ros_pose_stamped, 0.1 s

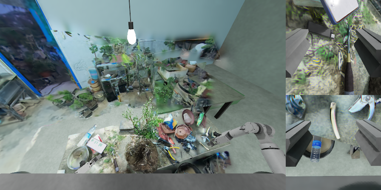R 430 -566 122, 16 9 -98, 50 -87 1, 52. L 315 344 97, 66 -21 -72, 40 -72 57, 54. Base. Camera 105 0 952, 73 0 -68, 0 -100 0
right_pose: {position: {x: 0.4299, y: -0.5655, z: 0.1222}, orientation: {x: -0.962, y: -0.259, z: -0.089, w: 0.021}}
right_gripper: {position: 0.0520}
left_pose: {position: {x: 0.3147, y: 0.3445, z: 0.0968}, orientation: {x: 0.878, y: 0.302, z: 0.299, w: 0.221}}
left_gripper: {position: 0.0541}
base: {forward: 0.0000, left: 0.0000, turn_left: 0.000}

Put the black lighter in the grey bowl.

right_pose: {position: {x: 0.4300, y: -0.5654, z: 0.1223}, orientation: {x: -0.961, y: -0.259, z: -0.089, w: 0.021}}
right_gripper: {position: 0.0511}
left_pose: {position: {x: 0.3151, y: 0.3379, z: 0.0898}, orientation: {x: 0.919, y: 0.256, z: 0.265, w: 0.142}}
left_gripper: {position: 0.0738}
